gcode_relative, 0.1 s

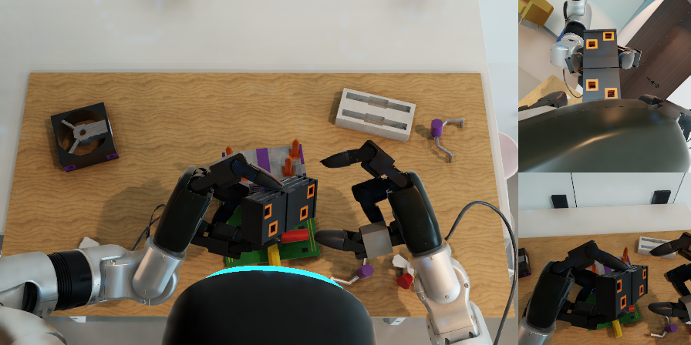R 254 -45 186, -8 99 7, 77 2 64, 71, tips -33 39 137, -36 122 128, -56 40 57. L 226 11 211, -3 -100 6, 77 2 63, 43, tips 5 57 133, 6 109 136, 43 42 57. Camera 0 0 859, 38 4 -92, 9 -100 -1

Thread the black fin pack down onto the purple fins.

T1 G91 G1 X-0.4 Y3.7 Z0.0 A0.3 B-0.1 C0.2 S77.3
T2 G91 G1 X0.0 Y0.0 Z0.0 A0.0 B0.0 C0.0 S0.0
